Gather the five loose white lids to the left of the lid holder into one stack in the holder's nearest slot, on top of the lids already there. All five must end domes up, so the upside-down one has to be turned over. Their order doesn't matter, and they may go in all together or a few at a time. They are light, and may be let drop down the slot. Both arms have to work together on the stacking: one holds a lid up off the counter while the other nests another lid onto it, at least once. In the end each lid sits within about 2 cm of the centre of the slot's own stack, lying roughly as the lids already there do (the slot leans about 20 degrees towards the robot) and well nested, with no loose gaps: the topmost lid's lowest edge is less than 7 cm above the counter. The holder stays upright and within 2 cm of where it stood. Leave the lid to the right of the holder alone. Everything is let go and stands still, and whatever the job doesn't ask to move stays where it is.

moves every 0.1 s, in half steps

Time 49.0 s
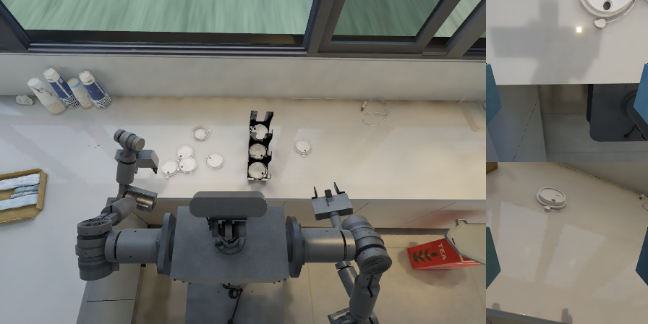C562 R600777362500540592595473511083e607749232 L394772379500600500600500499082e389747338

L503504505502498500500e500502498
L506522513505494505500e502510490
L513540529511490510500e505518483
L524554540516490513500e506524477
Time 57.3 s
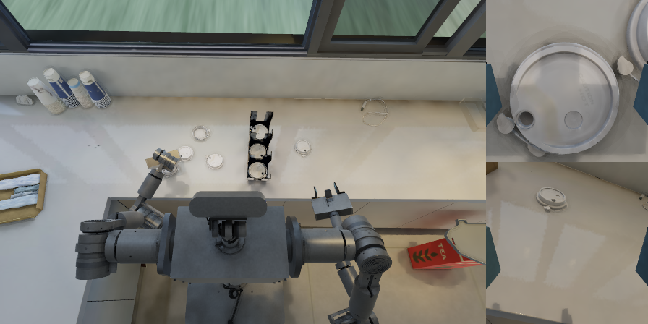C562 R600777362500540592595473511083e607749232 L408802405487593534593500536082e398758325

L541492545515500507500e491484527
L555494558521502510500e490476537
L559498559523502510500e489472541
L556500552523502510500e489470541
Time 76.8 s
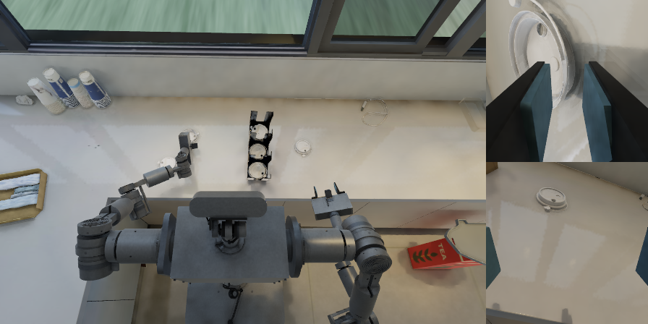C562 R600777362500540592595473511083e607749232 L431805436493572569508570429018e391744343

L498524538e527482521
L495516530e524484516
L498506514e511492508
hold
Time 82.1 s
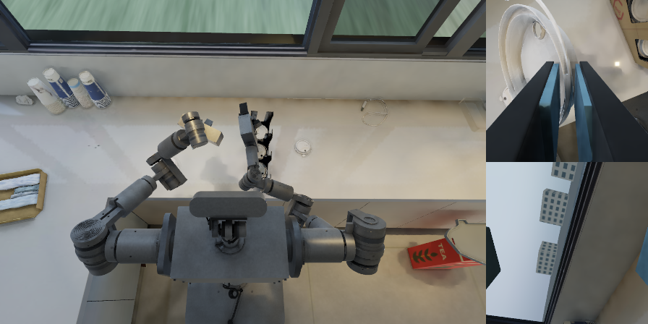C562 R505713419486504599518598498083e566745332 L468723395503593537590514458008e429706358

R435548499467470551500e519492519
R431546488465470553500e521492520
R432546481461472554500e521490518
R432542472457474554500e519490517
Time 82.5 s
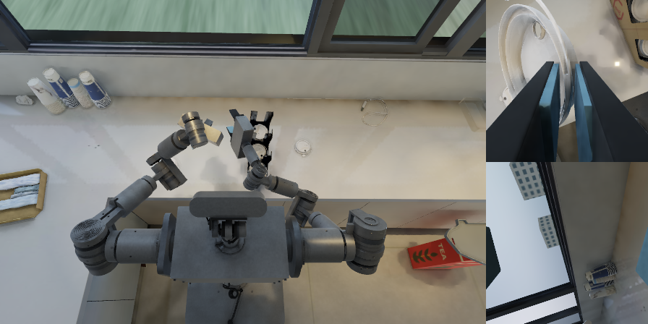C562 R490724416460521589481593470083e570744336 L468723395503593537590514458008e429706358

R435536465453478551500e519488519
R442530458454480547500e519488517
R449524455454482543500e520490515
R455522454455484537500e518490513
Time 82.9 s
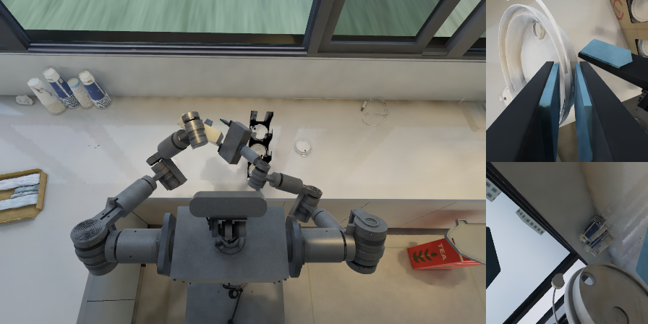C562 R477730407438532572459565436083e574741339 L468723395503593537590514458008e429706358

R461514455458488534500e516490513
R468510458463490528500e514492511
R476506463470492521500e511494508
R484506473477494516500e509496506
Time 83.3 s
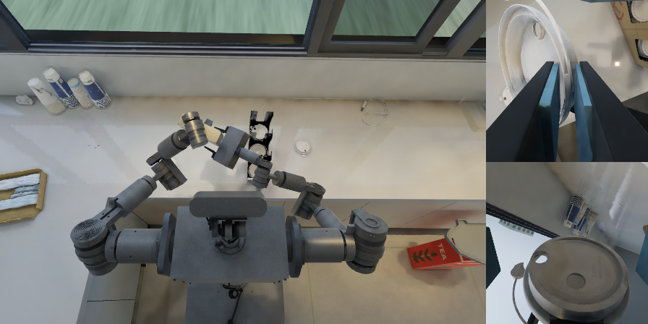C562 R471732398427535558454538419083e576740341 L468723395503593537590514458008e429706358

R492502485486496510500e506498503
R499502496493500503500e502498502
hold
hold
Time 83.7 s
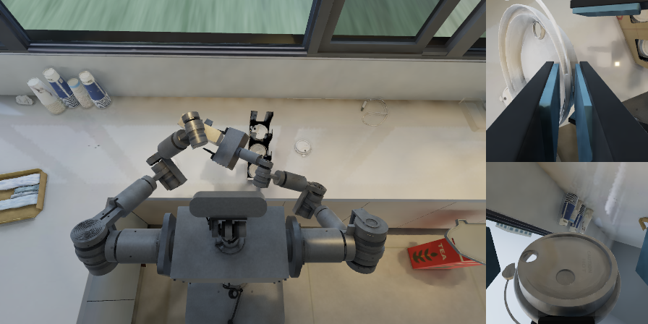C562 R470733397425536556454533417083e576739342 L468723395503593537590514458008e429706358

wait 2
R485498508e487492504
R460496522e464478508
R456496523e460476508
R476496510e479486505
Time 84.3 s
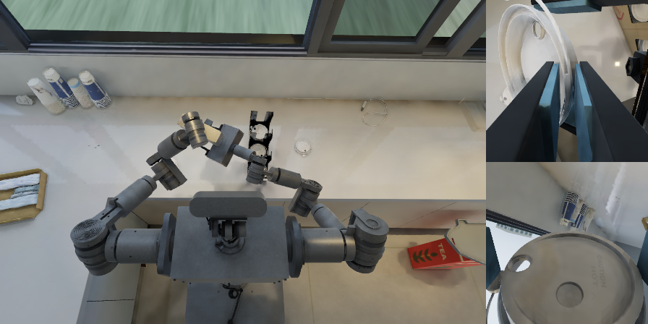C562 R464732401425536556454533417083e572736343 L468723395503593537590514458008e429706358

R494498501
hold
hold
hold
R500500500500500500487
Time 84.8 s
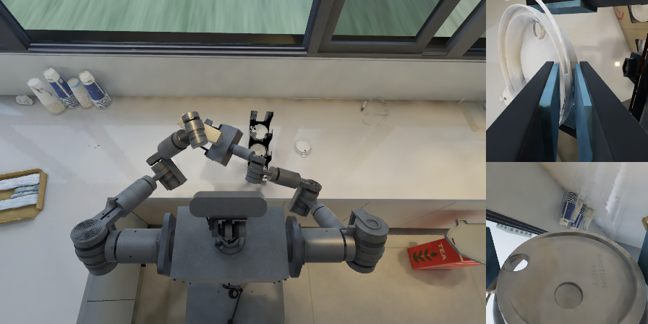C562 R464732401425536556454533417083e572736343 L468723395503593537590514458008e429706358

R500500500500500498487
R500500500500500498492
R500500500500500500492
R500502500500500500492
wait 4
L500500500502500500514
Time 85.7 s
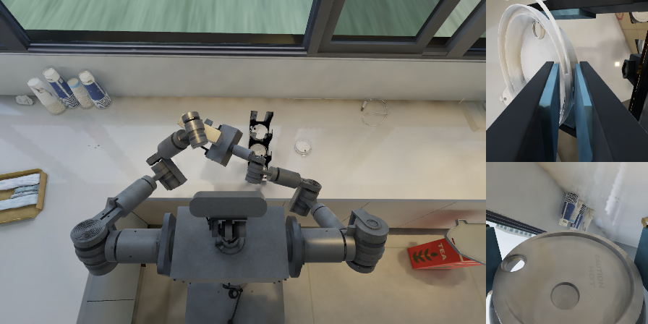C562 R463732400425536556454533417078e571736343 L468723395503593537590514458008e429706358

L500500500502500500512
L500500500500500500506
hold
hold
hold
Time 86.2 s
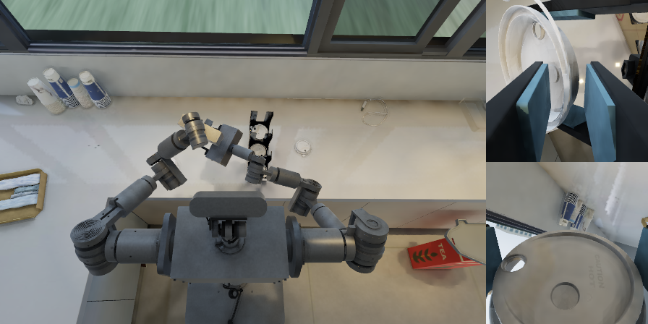C562 R463732400425536556454533417078e571736343 L468723395503593538590514458020e429706358

L498468488500500500540
L498436475500500500540
L477434502507490493540
L452446533514480488528
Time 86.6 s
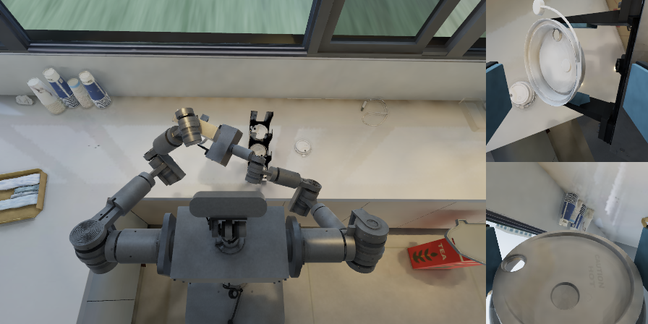C562 R463732400425536556454533417078e571736343 L464712394504591541592513463074e427698359

L444454541514476486513e434470521
L447452540516476487500e429464523
L463470524511486494500
L491492507
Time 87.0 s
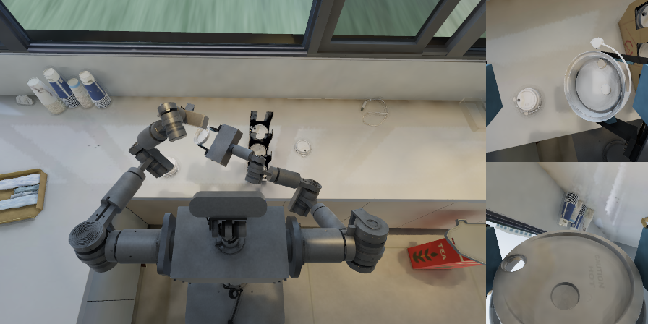C562 R463732400425536556454533417078e571736343 L455705401504587549597508477081e417694362

hold
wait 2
R500498500535484475490
R500500500569466449490
R505500505579462440490
